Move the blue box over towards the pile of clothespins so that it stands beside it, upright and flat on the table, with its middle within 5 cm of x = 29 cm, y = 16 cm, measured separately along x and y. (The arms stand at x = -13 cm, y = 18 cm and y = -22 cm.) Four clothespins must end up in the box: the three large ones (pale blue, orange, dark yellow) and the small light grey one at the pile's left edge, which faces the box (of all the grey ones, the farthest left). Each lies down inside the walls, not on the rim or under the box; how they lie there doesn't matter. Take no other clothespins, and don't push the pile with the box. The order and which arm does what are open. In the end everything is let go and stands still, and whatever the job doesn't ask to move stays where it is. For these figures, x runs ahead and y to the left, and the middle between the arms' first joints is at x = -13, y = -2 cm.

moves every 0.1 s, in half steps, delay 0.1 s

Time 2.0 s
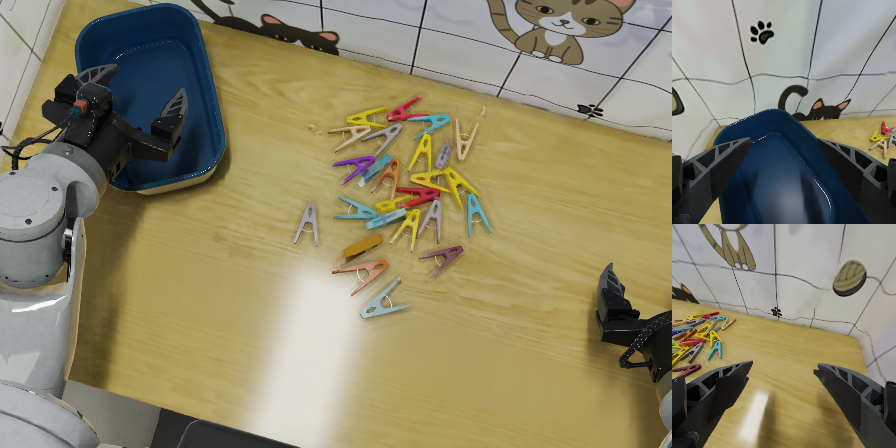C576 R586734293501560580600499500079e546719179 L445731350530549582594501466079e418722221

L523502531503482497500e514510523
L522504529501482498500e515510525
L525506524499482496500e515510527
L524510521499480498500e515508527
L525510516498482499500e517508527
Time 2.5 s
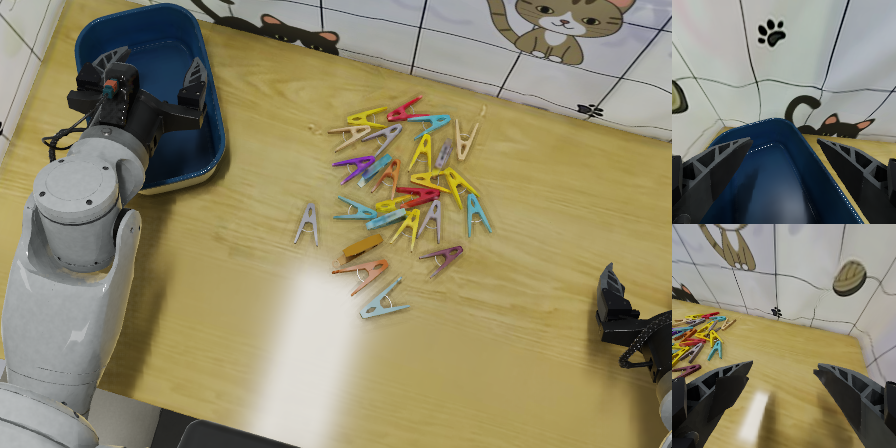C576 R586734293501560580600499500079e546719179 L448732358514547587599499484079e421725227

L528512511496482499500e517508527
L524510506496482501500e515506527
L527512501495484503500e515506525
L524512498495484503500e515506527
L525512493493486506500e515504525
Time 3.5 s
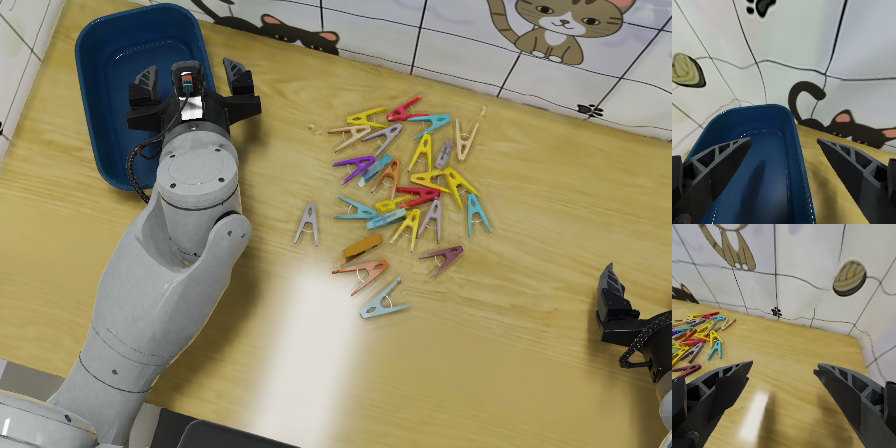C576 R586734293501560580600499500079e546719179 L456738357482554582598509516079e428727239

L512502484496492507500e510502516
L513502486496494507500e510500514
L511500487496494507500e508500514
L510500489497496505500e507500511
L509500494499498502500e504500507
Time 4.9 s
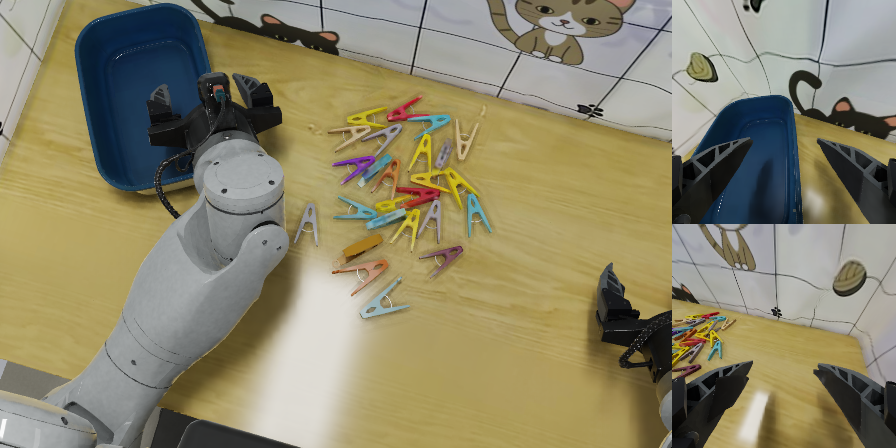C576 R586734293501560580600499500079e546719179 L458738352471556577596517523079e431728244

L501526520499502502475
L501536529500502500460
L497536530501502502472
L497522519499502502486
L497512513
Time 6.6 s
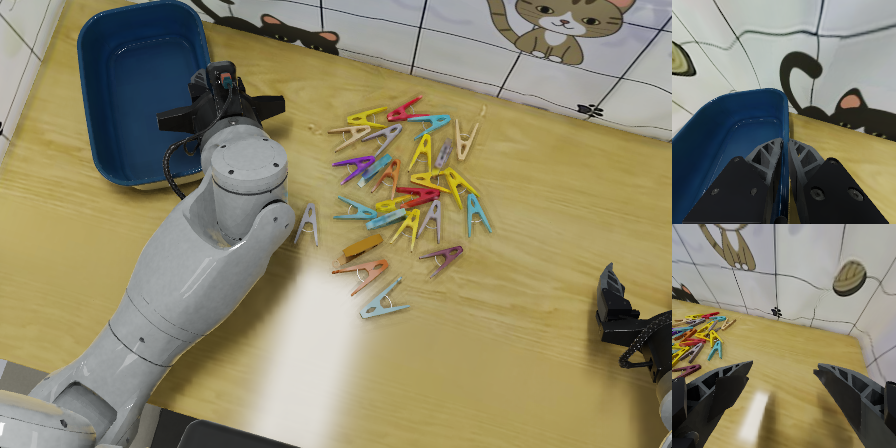C576 R586734293501560580600499500079e546719179 L459747359472556578596518522003e430727248

L504484499
L504476501
L504474501
L501480502
L499490502
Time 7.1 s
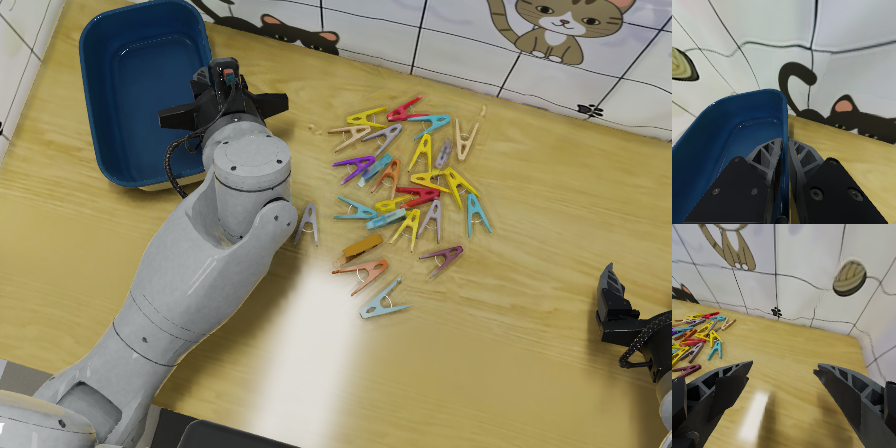C576 R586734293501560580600499500079e546719179 L460744359472557577596518521002e432727248

L497494503
L497494503
L497494503
L497494503
L497494503
L498498501
hold
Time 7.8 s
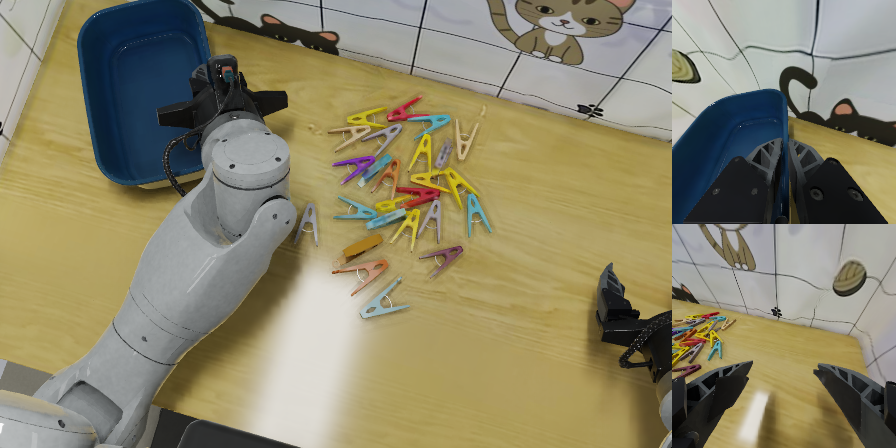C576 R586734293501560580600499500079e545719179 L460743359472557577596518521002e432727248

hold
R476500504500496500460 L514500490500506500498
R453500510500490500460 L528500482500512500498
R435500513500482500460 L539502473501518502498
R431502514500476500477 L540500471501518502498
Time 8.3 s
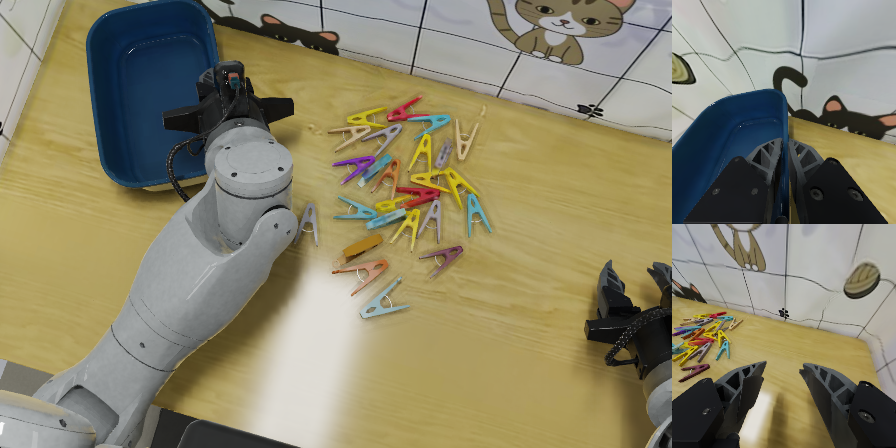C576 R580734294497560580600499504040e545719179 L463742357476556579597518516002e431727247

R427502513500472500490 L542502470501516502498
R427502513500472500500 L542502472501516502498
R427500513498474501500 L540502473500518500498
R427500515498474499500 L539502473500518500498
R427498515497472497500 L531502477499516502498
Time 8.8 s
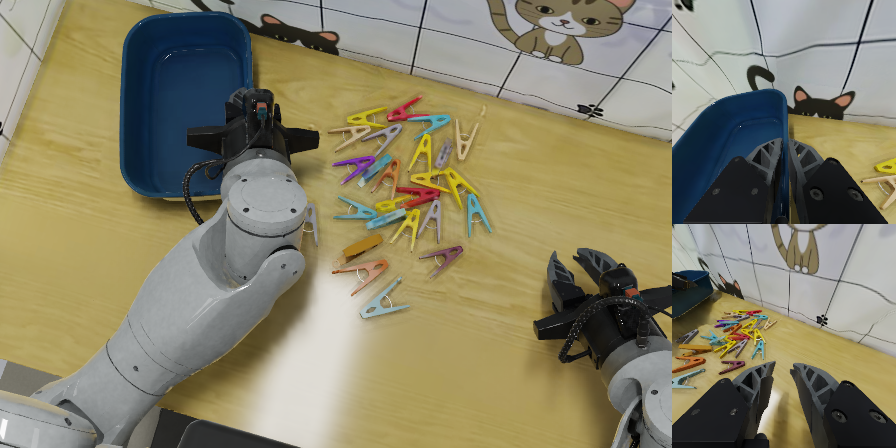C576 R562734298479560577596500527024e550718178 L473742350488556582598519502002e426727244

R427498515495472497500 L526504481499516502498
R429498514493472498500 L519502487500516500498e455488516
R429498514493472496500 L515504488500518500498e450484521
R432500516492474494500 L513500493503518503498
R432500516492474494500 L516502492501516502498
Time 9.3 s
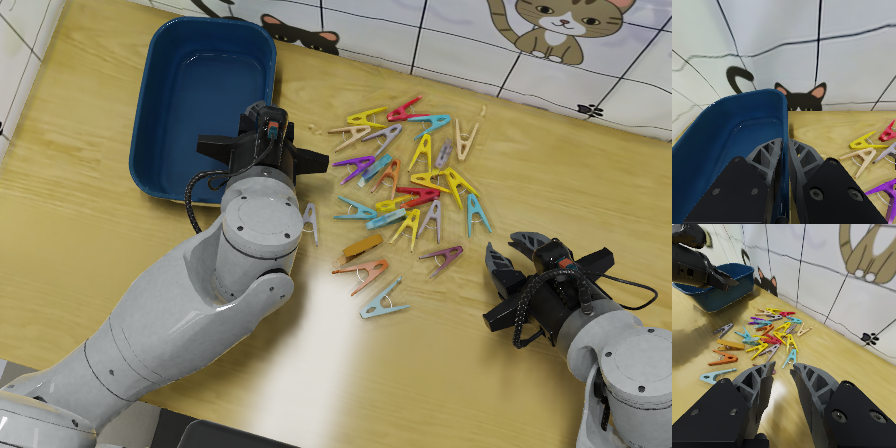C576 R544734301463565566587500549024e561717185 L479743346499556583597520487002e418725246

R459498511495482495500 L509504494500508500498
R473498507495482495500 L509504494500510500498e469486516
R470502506492478494500e531498546 L512506491500514500498e460482521
R471500508494474491500e534494553 L513504493501516502498
R475498508494474493500 L514506492501518502498
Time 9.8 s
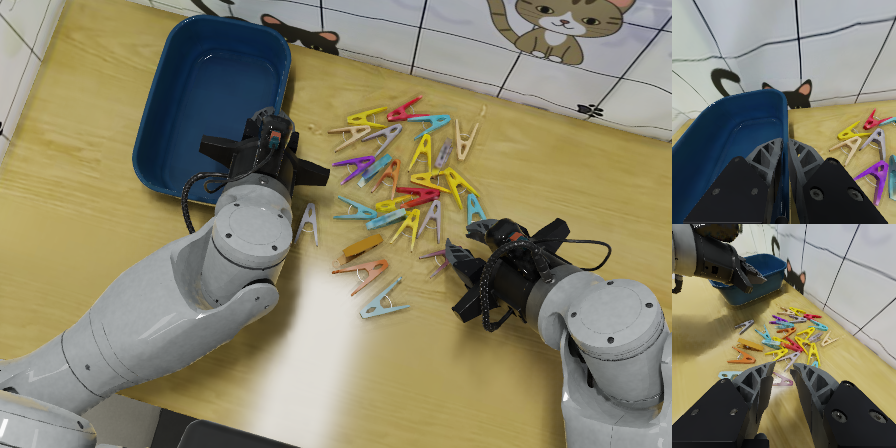C576 R533735303454571553576500565024e571716196 L481744345508556582595520477002e410721249

R481500507494474491500 L511504493501516502498
R479498507494474491500 L507504496502516499498
R481498507494474491500 L506504498502510499498e472480518
R485500506496474491500 L501506498e486488516
R495500505498484492500 L504502499
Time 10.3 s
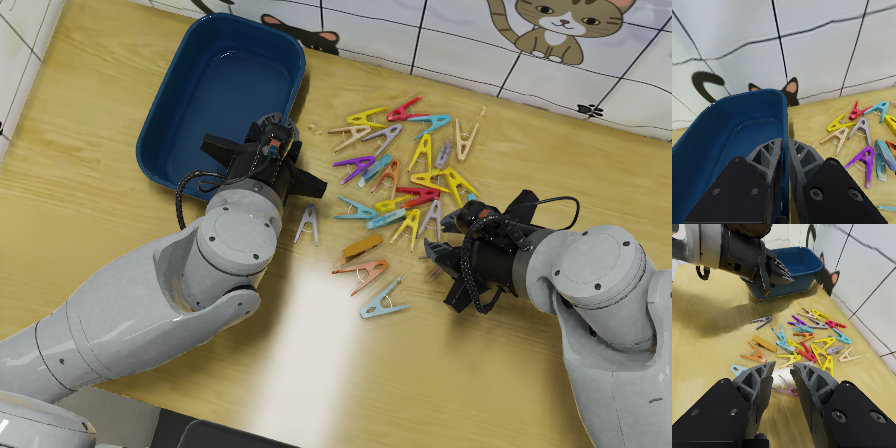C576 R527735303448577537558500581024e580712209 L483746343518556581592521466002e403717252

R497500505498484492500e531472531 L502506499
R492500502496478493500e537464540 L500506500
R499500504498486494500 L500506500
R499500502498486494500 L502506499
R494502500497478495500 L501508498
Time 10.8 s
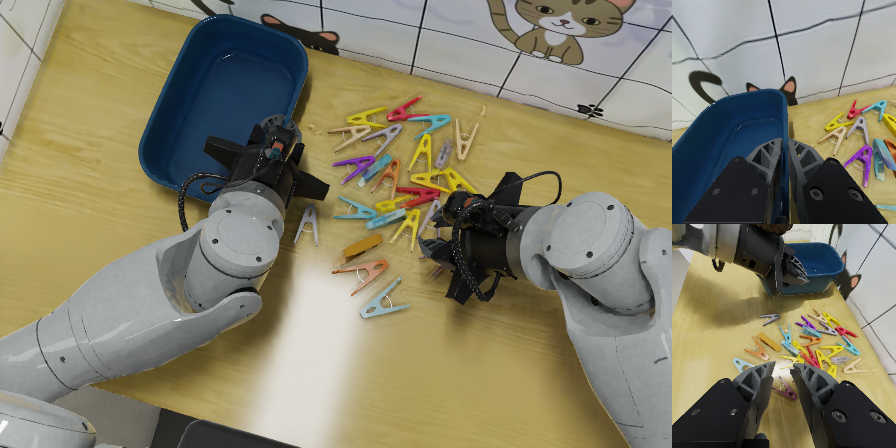C576 R525735304447581527545499589024e587706218 L484746343518556581591521466002e403717253

R497500505499486496500e524470527 L501506498
R498498507499492498500e523470519 L501508498498500501536e494494508
R498502501499490496500 L503512497498500501536e494494510
R499500502499494498500 L502508499500502500526
L500506500500502500507
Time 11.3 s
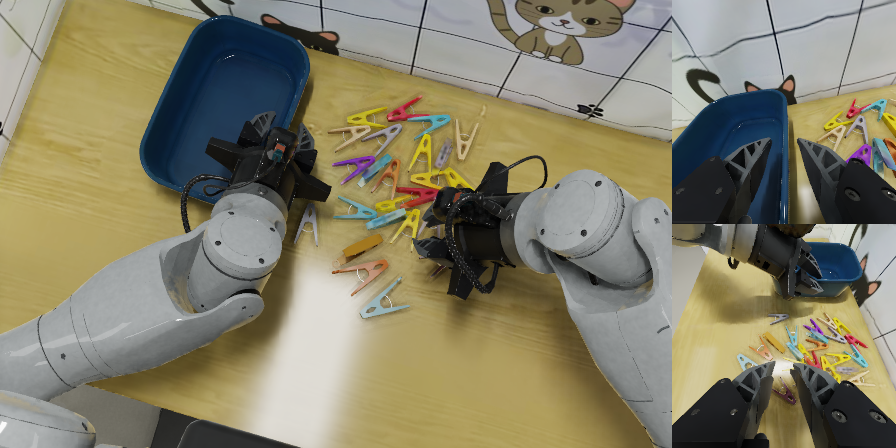C576 R524735304446582520534500594024e590701223 L485747343518556581591521466034e403716254

Re507490502 L498504501
Re506490500
R504502501
hold
hold
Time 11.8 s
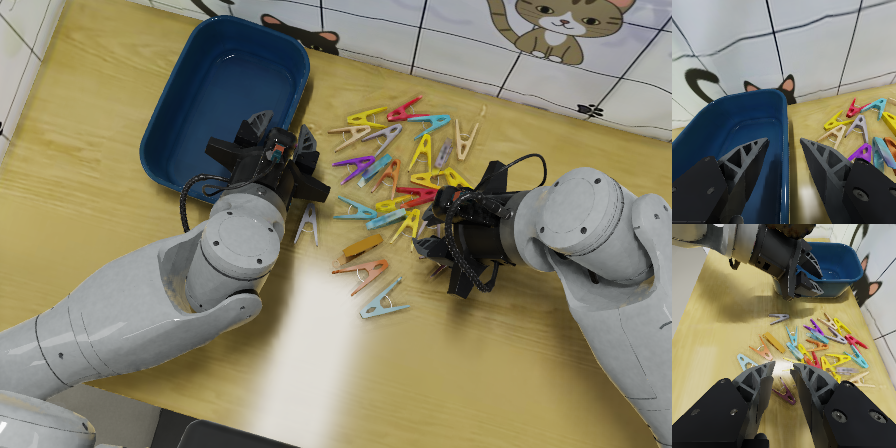C576 R524735304446582519534500594024e591700224 L484747343518555581591521465037e402716255

hold
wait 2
R489502499499496498500 L500478494
R479502499499494498500 L503454489
R467504500499490496500 L484440488501492496500
R463508499498486494500 L464442489500484494500
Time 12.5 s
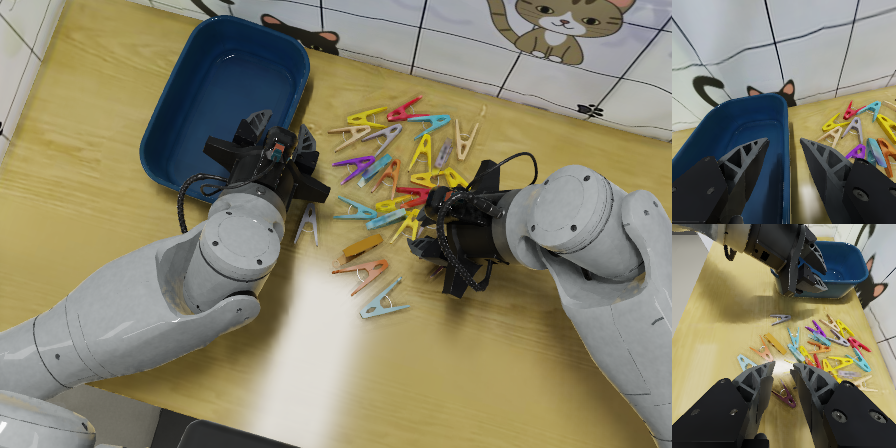C576 R522735304447583518531500595024e591700226 L484742341517556581592521466037e402716254

R461510500497482490500e500480549 L444462492500480494500
R463514501497482488500e501472553 L437478496500478492500e474488478
R474514503498482486500 L429490496500476492500e471484477
R476512502498484486500 L427490498502476491500
R480508501498484486500 L427496496500476492500
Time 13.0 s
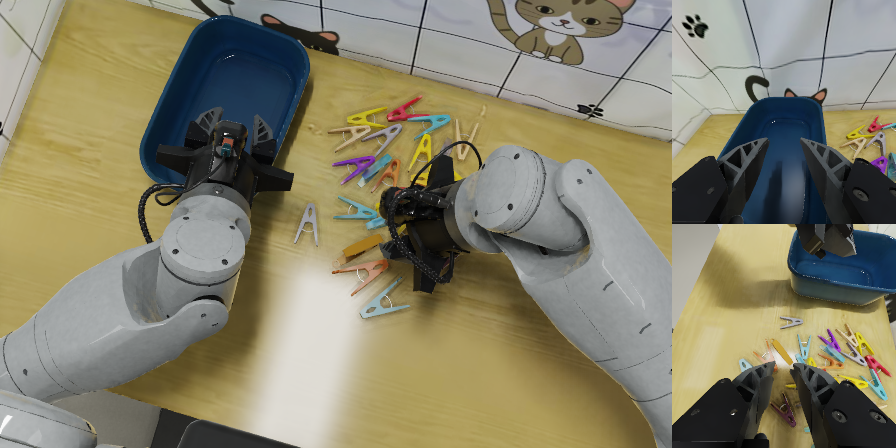C576 R514739304454588508517500599024e589696238 L469735340505555584598515484037e398715248

R484508500498482486500e498466546 L427496498498476494500
R488508501498482486500e499460546 L427496498500476492500
R493506504500482484500 L427496498500476492500e498500453
R490506501500482485500 L427498496500476494500e506504451
R490508501500482485500 L427496496500474492500
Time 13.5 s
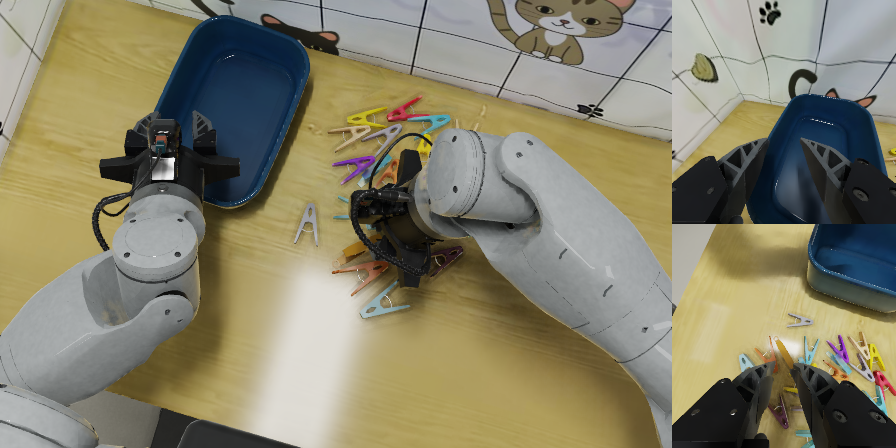C576 R511742304465594501502500600024e587689249 L451735340491555583600508505037e395713239

R490510501500484485500e492460541 L427496498500474492500
R490508501502484485500e492454541 L427494498500474492500
R497508503504482484500 L429496498500478494500
R494508502502482485500 L429494498500480494500e512504460
R496504499500490492500 L458498498501488496500e519510468
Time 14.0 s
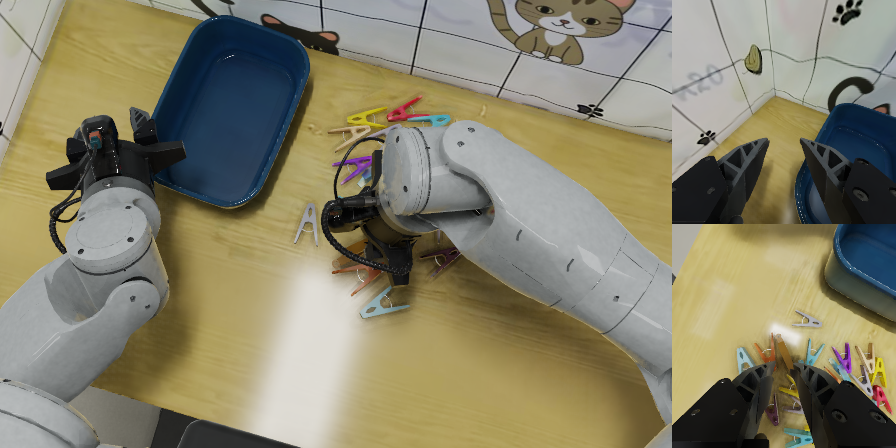C576 R509744304477597497487500599024e585682258 L433734339478556580597501526037e395712231

R494504502502490491500e492464525 L470498497
R496508501503486487500e488456532 L470500497
R499504502504482484500 L467496498
R499504502505482486500 L470496497
R498504501505482486500 L473496499
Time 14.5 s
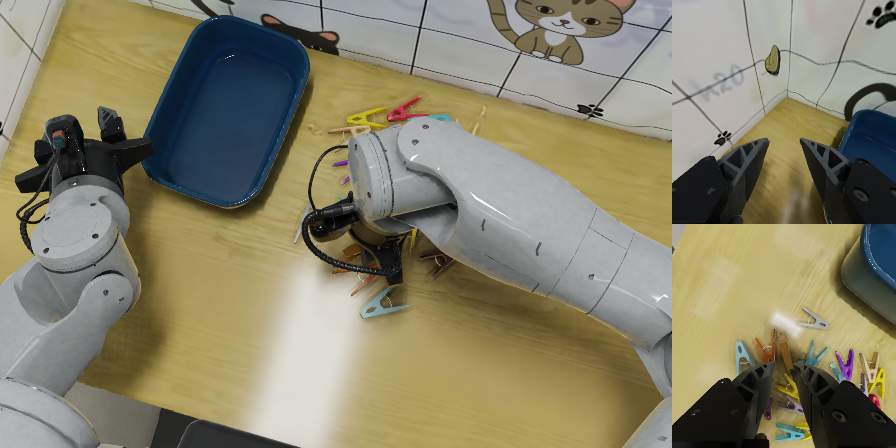C576 R508746304488599497475500597024e581675264 L424734339476556579596500529037e394710225

R498504499505482486500e478458528 L475498498
R496504499503482487500e478454528 L477496500
R501502504505482488500 L481498499
R499502502502490493500 L487498499
R498504499501490496500 L491498498
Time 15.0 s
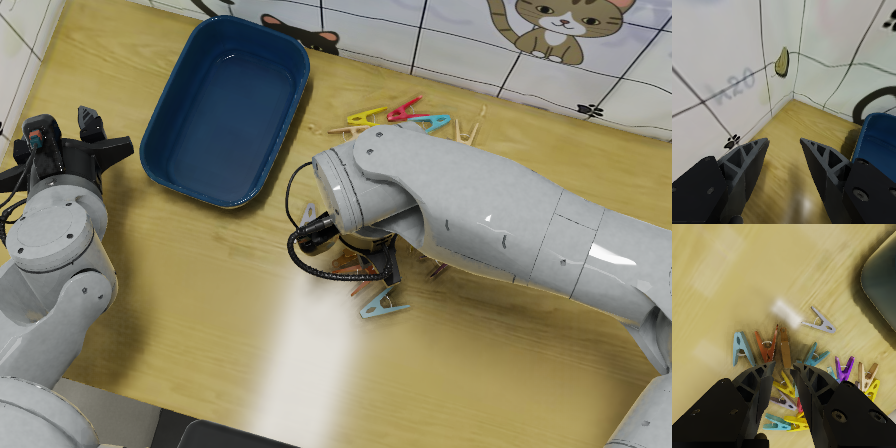C576 R508747304498600499461500592024e577667269 L419733339476556579596500530037e392708222

R498504501501486496500e490474511 L489498499
R499502498501490498500e492472510 L494498500
R501500504503490497500 L494498500e505502495
R498504499500486500500 L491498498
R498504499500490500500 L491500498
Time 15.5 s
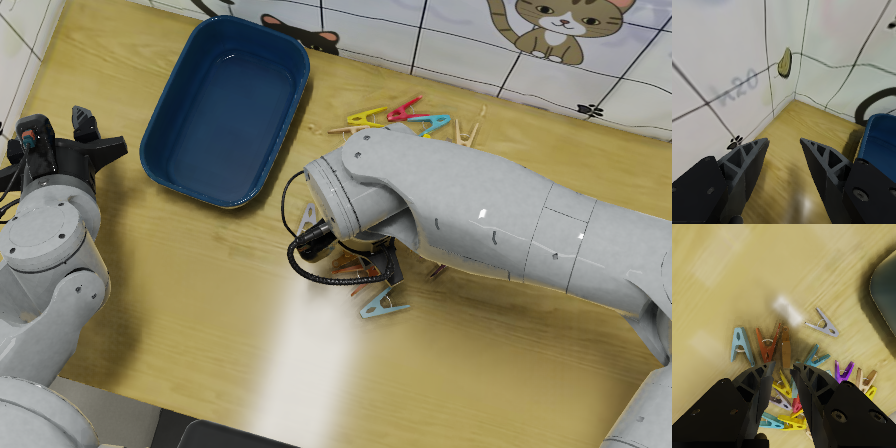C576 R508748304500600500453500588024e575664271 L418733339476556579596500529037e392707221

R500504500500494500500 L493500498
R498504501500494500500e495484505 L491500498
Re493480506 L491500498
L496500499
hold
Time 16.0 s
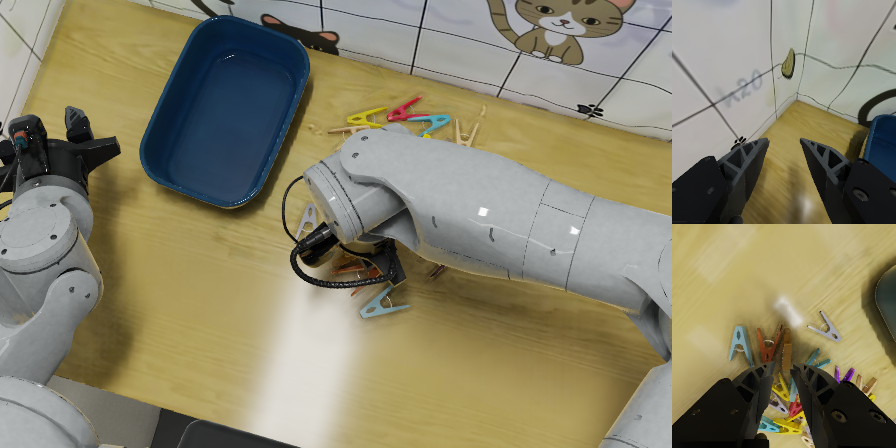C576 R508749304500600500449500586024e575662272 L416733339476556579596500530037e392706220

hold
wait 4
R489512497500500500508
R478524493500500500508
R479536491500502500505
R488542495
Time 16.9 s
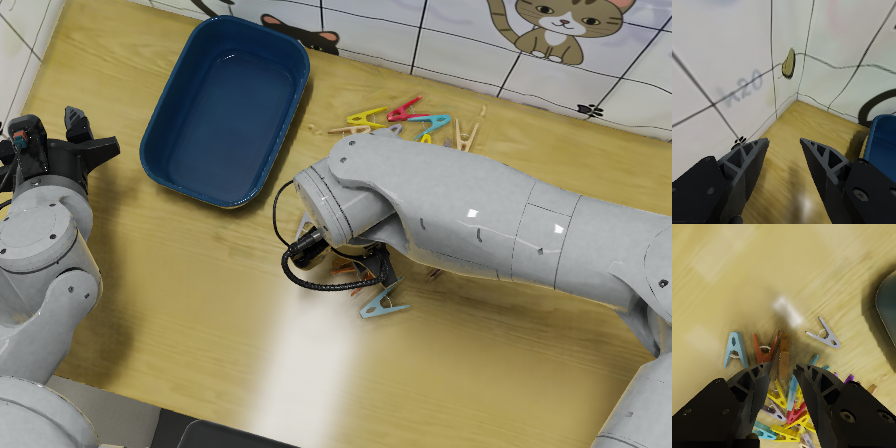C576 R505752304500600501448500586031e573663273 L416733339476556579596500530037e392706220

R497536495
R499526496
R499512498500500500468
R499504498500500500468
R499502498500500500482
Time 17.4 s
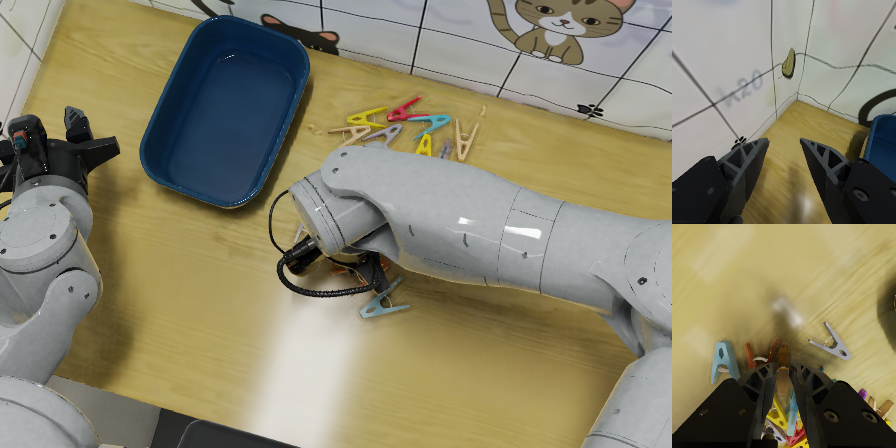C576 R504758303500600501449500586014e571667273 L416733339475556579596500530037e392706220

R499502498500500500490
R499502498500500500490
R499502498500500500490
R499486498
R499470498
R501446502
R501430504
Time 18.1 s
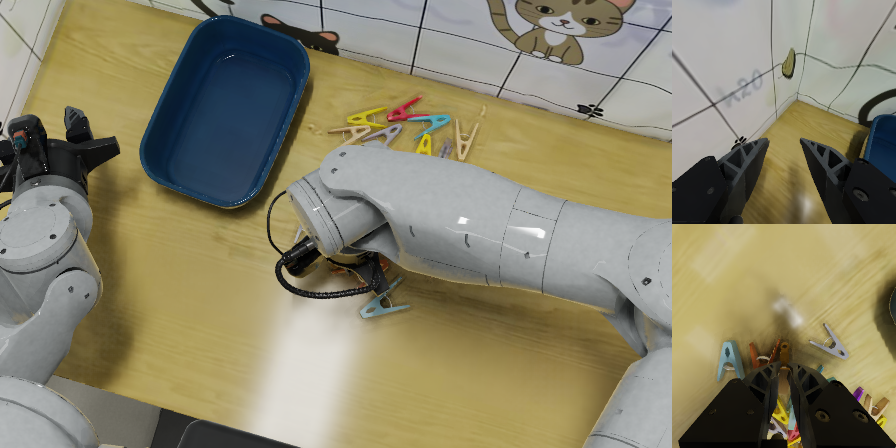C576 R504754302500600500449500586011e571665273 L416733339475556579596500530037e392706220

R502452506
R502482506
hold
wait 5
R482478511
R469460523
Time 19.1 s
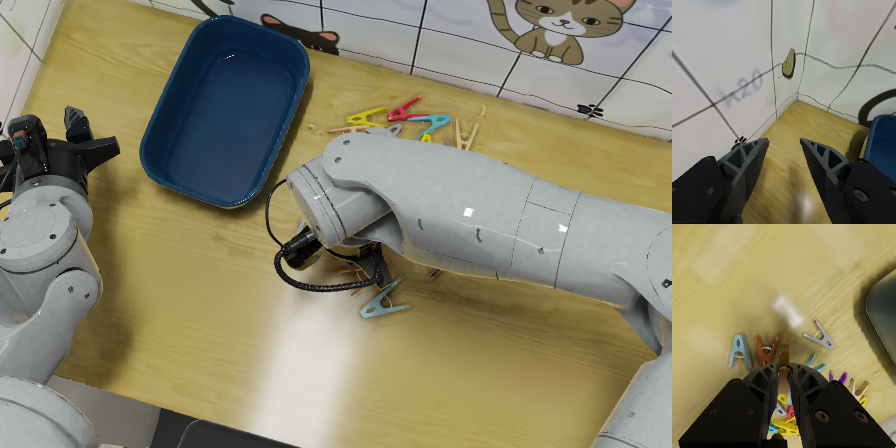C576 R504746303500600500449500586011e572660274 L416733339475556579596500530037e392706220

R456454536505498503490
R452460539505498503490
R448466538505498503490e452472523
R447468541e448470522
R449472544506498500490
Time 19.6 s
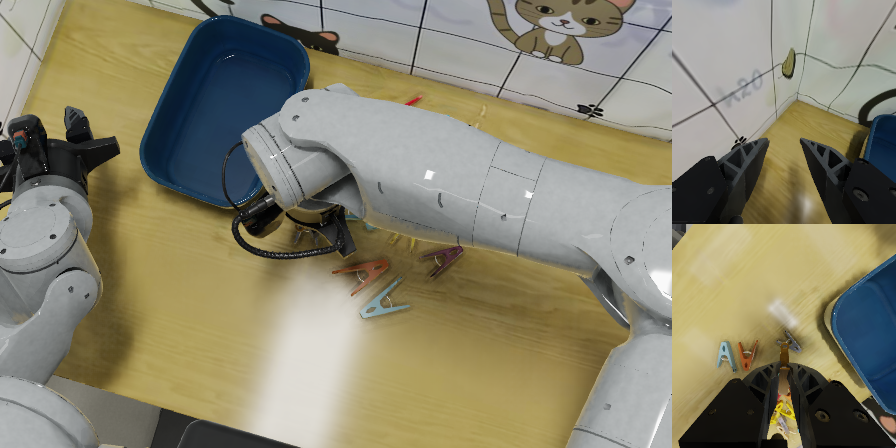C576 R492737311498600502448497586011e563656278 L416733339475556579596500530037e392706220

R447478543
R445482541505498503490
R443486542505498503490
R443496542505498503490
R443504542
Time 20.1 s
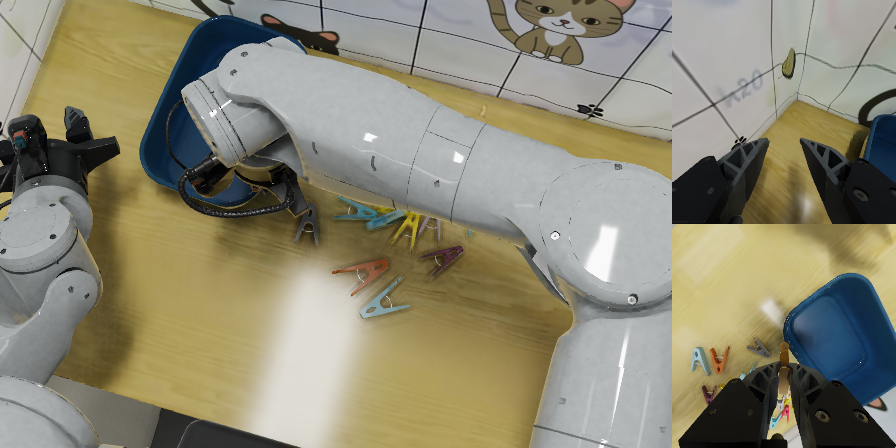C576 R479732322496600506447493585011e549654282 L416733339475556579596500530037e392706220

R444520539502498501490e434506507
R447530536504498501490e435512505
R461546531504498501490
R465558526502498501490
R477562516502498501490
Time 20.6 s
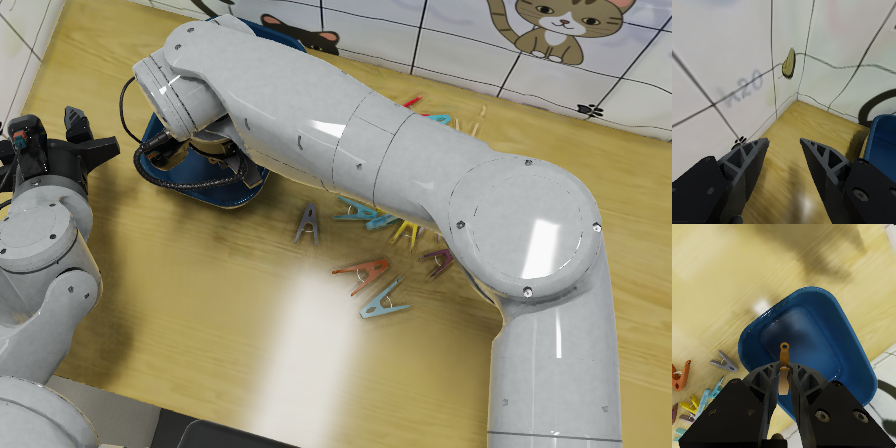C576 R467738331494599510446489583011e535657283 L416733339475556579596500530037e392706220

R484556508
R492536502
R494530500502500499490
R497530503
R498532501
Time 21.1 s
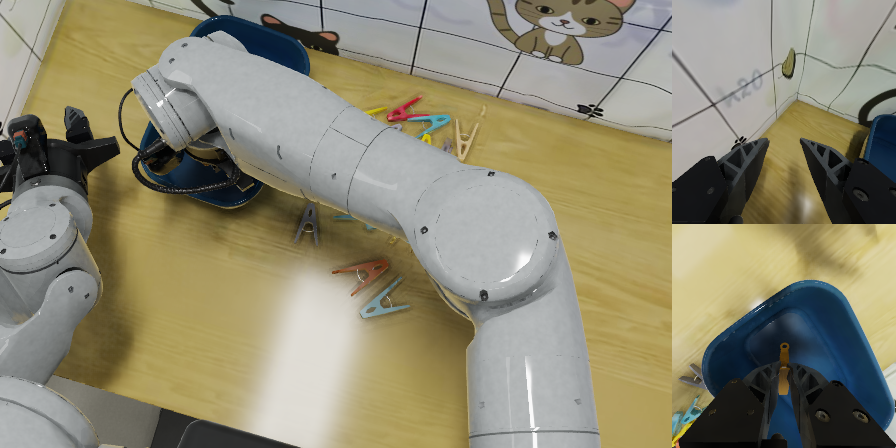C576 R464748333493599511445487583011e530663283 L416733339475556579596500530037e392706220

R498518501
R498516499e501520498
R498516501e501522498
R495516495
R498514499
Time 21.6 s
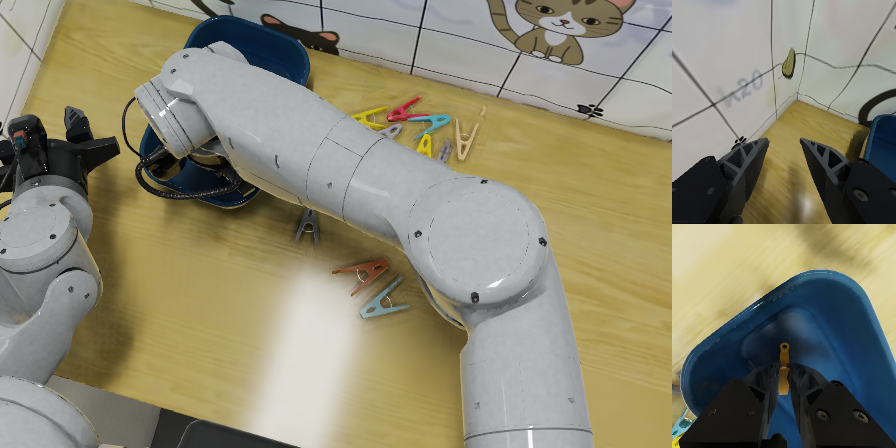C576 R464753333494599512445487583011e529668282 L416733339475556579596500530037e392706220

R498512499
R498510499
R498510501501498502514
R498512501501498502513
R500510500500500500510
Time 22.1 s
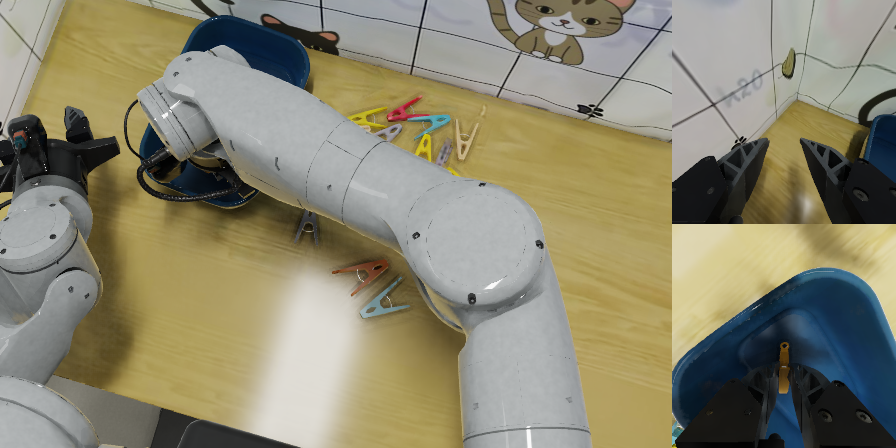C576 R463755333493599511445487582017e529669282 L416733339475556579596500530037e392706220

R502506501
hold
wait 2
R501480498501498498500
R501456496
R513428488
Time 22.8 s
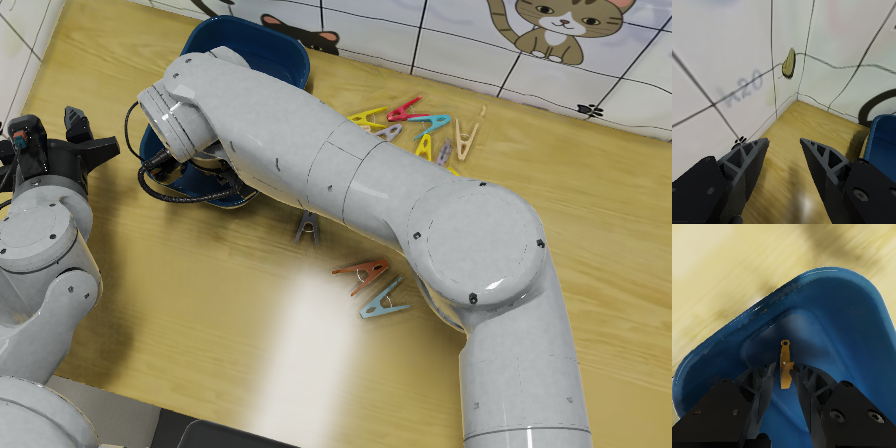C576 R463753333494599511444487582022e530668282 L416733339475556579596500530037e392706220

R527416478
R538428470500502500500
R542446462
R547466457498502499506
R550476454498502499506
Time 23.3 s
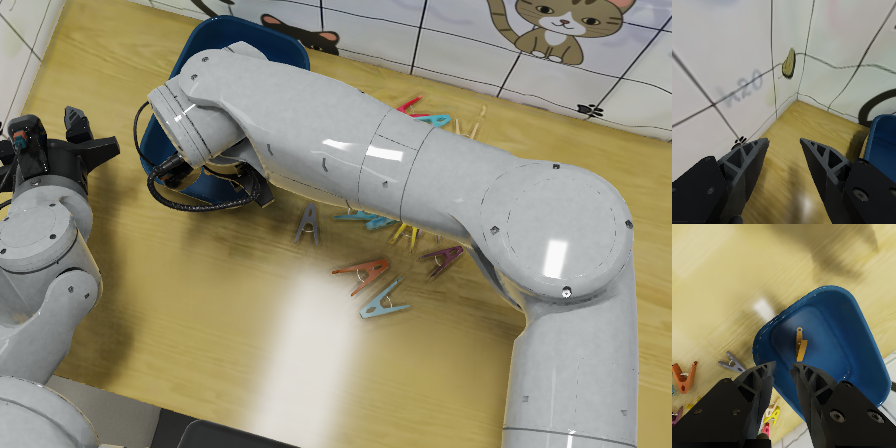C576 R472738325494599511445488583024e543659283 L416733339475556579596500530037e392706220

R551486451498502499506
R553492451496502499500
R553500451496502499506
R553504451497504497500
R553510449497504497500
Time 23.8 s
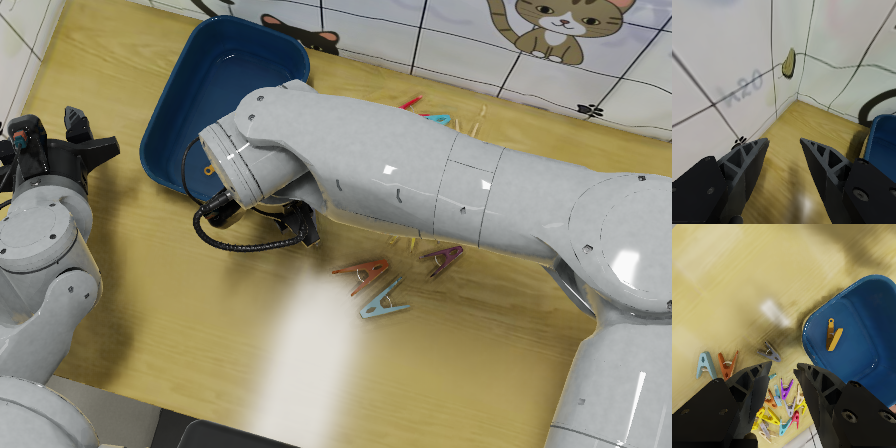C576 R485736313496600508447491585033e558656280 L416733339475556579596500530037e392706220

R553514451496502499500
R553518451496502499500
R553520451495504497500
R551524451
R549526452498502499500
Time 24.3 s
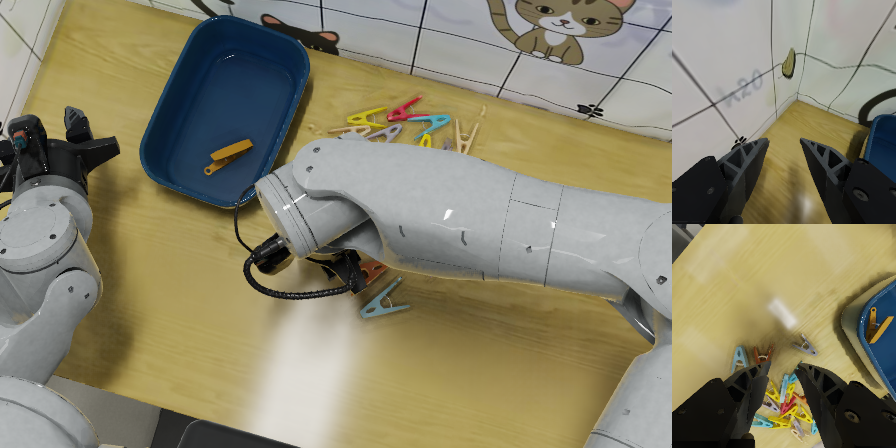C576 R498740300498600505449495586034e571657274 L416733339475556579596500530037e392706220

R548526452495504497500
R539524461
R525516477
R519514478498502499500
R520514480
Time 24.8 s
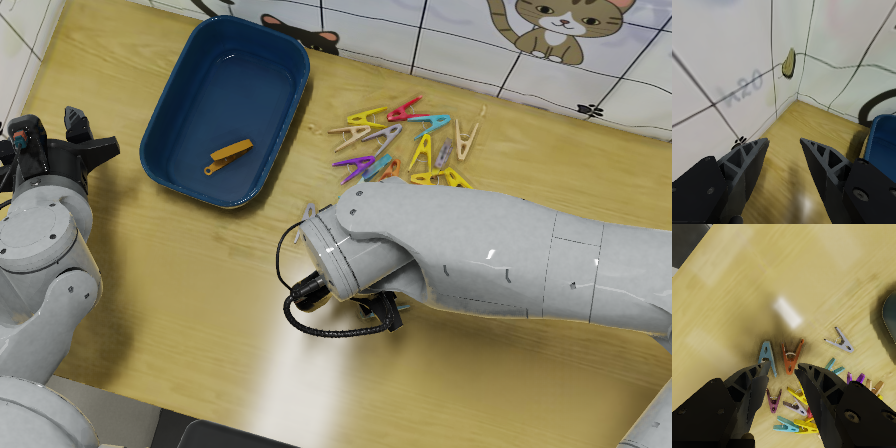C576 R507745292500600503451498587034e579659269 L416733339475556579596500530037e392706220

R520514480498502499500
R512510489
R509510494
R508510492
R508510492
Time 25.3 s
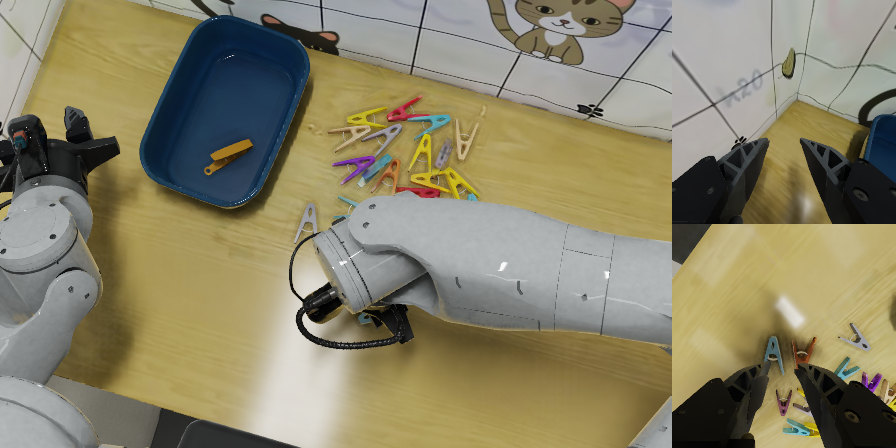C576 R510748289500600502452499588034e581660267 L416733339475556579596500530037e392706220

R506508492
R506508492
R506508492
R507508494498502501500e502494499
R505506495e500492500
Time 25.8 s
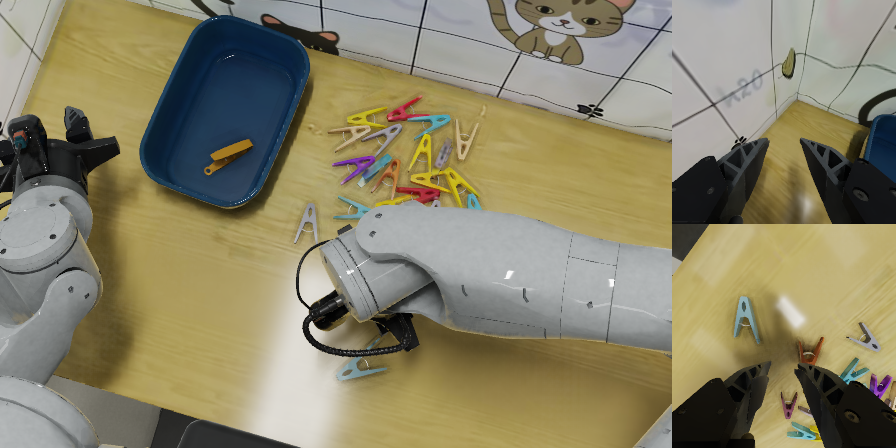C576 R512750287500600501452499588034e582660266 L416733339475556579596500530037e392706220

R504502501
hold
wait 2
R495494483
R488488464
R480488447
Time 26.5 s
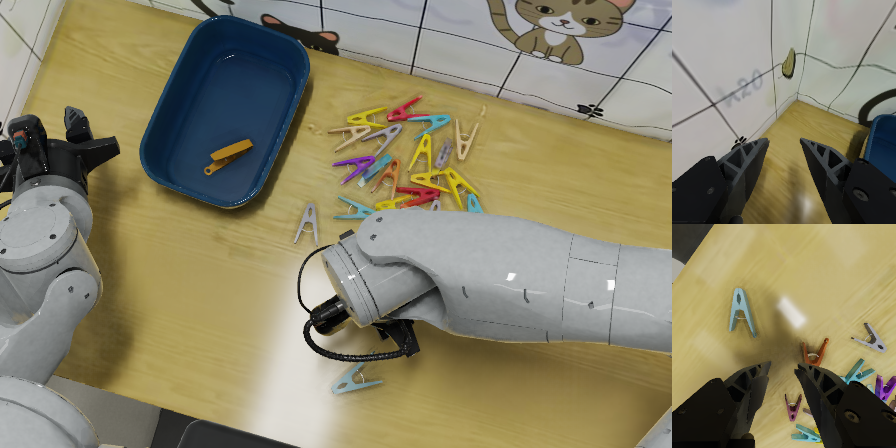C576 R512750284500600501453500588034e582660266 L416733339475556579596500530037e392706220

R477490444
R474498439
R473504437
R477520442
R480534445
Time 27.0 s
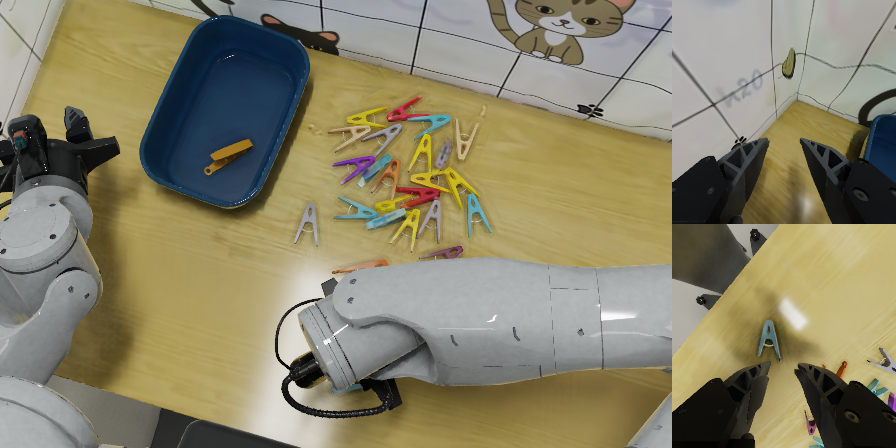C576 R506749270499600501453499588034e580661268 L416733339475556579596500530037e392706220

R493544467e441450542
R504550483502498493500e456492528
R503542489
R500532492
R499516496500500500465
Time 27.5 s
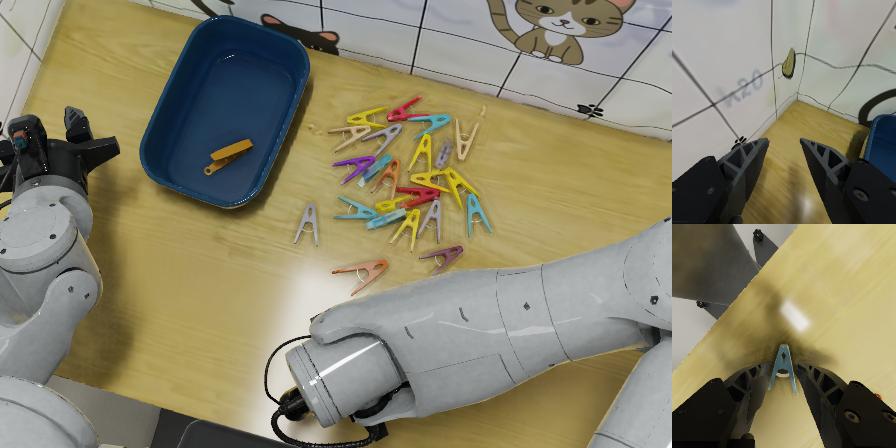C576 R504759264501600500453500588034e571657274 L416733339475556579596500530037e392706220

R499506496500500500465e493494504
R499500498500500500477e495490503
R500500500500498500477
R500500500500498500478
R499486498
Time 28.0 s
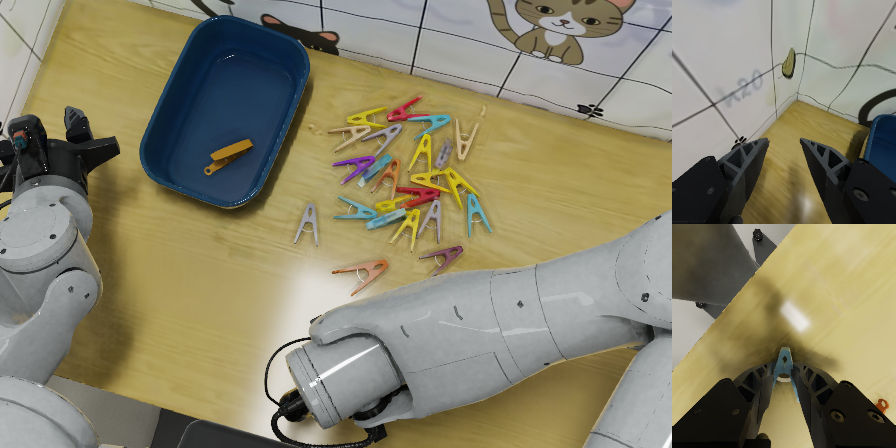C576 R504761264500600500453500588023e570656275 L416733339475556579596500530037e392706220

R499470498
R500448500
R499432502e502432493
R499454504e497448497
R499484511
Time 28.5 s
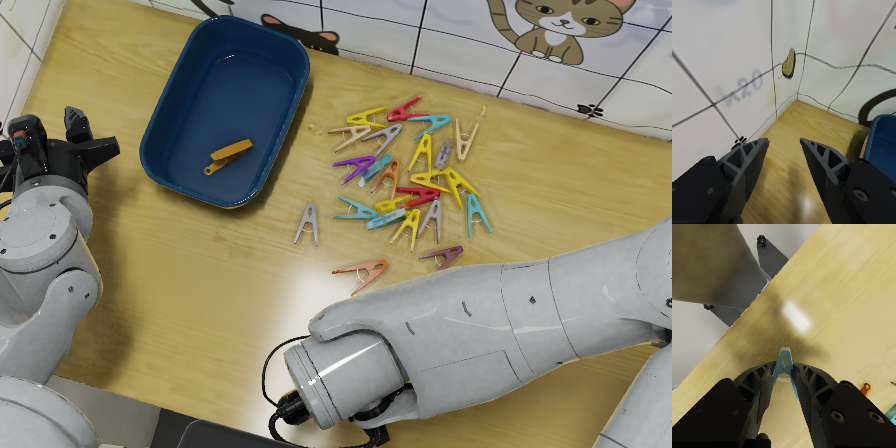C576 R504751263501600499453501589023e571649274 L416733339475556579596500530037e392706220

hold
hold
hold
R490486519
R481472540
R474468558505496503490
